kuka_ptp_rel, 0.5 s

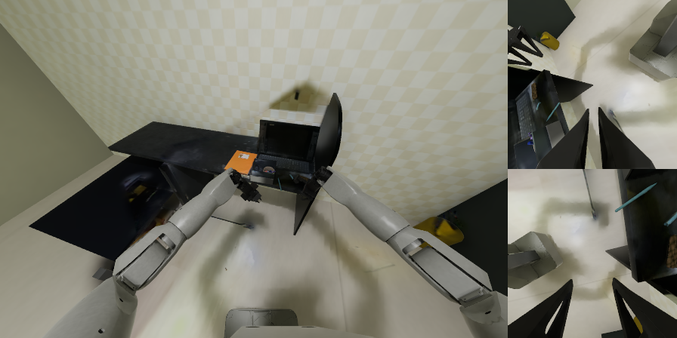R joints -37 -38 45 75 11 -47 64, 658 -243 140, 13 23 -97, 87 -49 0, 61. L joints 38 27 -48 -74 -16 -27 74, 603 28 167, -14 -61 -78, -63 66 -40, 14. Torso joints -100. Base. Camera 156 59 843, 72 0 -70, 0 -100 0

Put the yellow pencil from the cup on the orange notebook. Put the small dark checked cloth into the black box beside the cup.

R: GRIP(61.9)
L: PTP_REL {A1 0.14, A2 -0.04, A3 0.00, A4 0.10, A5 0.00, A6 -0.01, A7 0.05}
L: GRIP(15.3)
SET_base({forward 21.7, left 9.3, turn_left -0.81})
